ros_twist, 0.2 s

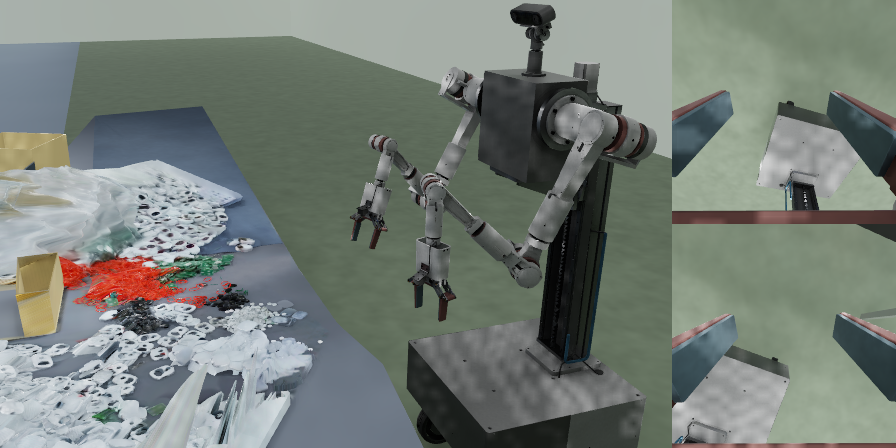R 501 -164 76, 32 12 -94, 36 -93 0, 78. L 502 317 74, -1 0 -100, 28 -96 0, 78. Base. Camera 1211 1699 872, -30 -89 -34, -95 32 0

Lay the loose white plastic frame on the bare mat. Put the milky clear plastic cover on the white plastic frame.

right_twist: {linear: {x: 0.000, y: 0.000, z: 0.070}, angular: {x: 0.00, y: 0.00, z: 0.00}}
right_gripper: {position: 0.078}
left_twist: {linear: {x: 0.000, y: 0.000, z: 0.070}, angular: {x: 0.00, y: 0.00, z: 0.00}}
left_gripper: {position: 0.078}
cmd_vel: {linear: {x: 0.000, y: 0.000}, angular: {z: 0.00}}
